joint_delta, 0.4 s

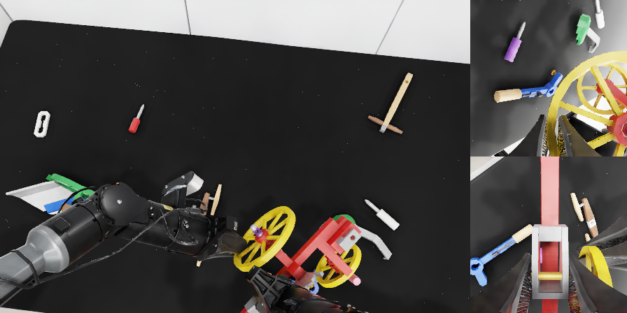R joints 64 71 -56 -7 53 -78, 145 -49 165, 24 37 -90, 50 74 44, 23. L joints -33 89 -51 -64 46 4, 221 0 113, -2 -77 -64, 17 -63 76, 8. Camera 103 -8 800, 36 3 -93, 9 -100 0

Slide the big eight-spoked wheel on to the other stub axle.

R500500500500500500477 L499505495501504498513
